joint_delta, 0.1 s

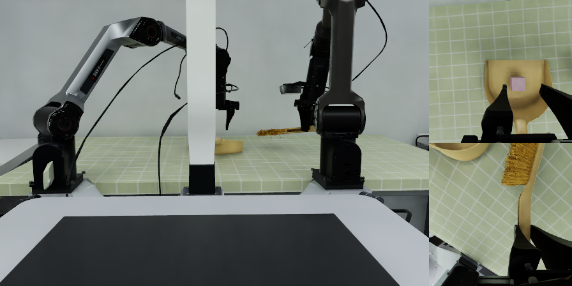R joints -10 93 -56 10 54 -54, 291 -319 88, 7 11 -99, 62 -78 -4, 22. L joints -51 129 -109 18 61 -53, 382 -51 81, 36 -1 -93, -6 -100 -1, 65. Camera -771 4 246, 98 -4 -19, -4 -100 0

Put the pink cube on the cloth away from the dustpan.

R500500500500500500478 L509528496477493514501
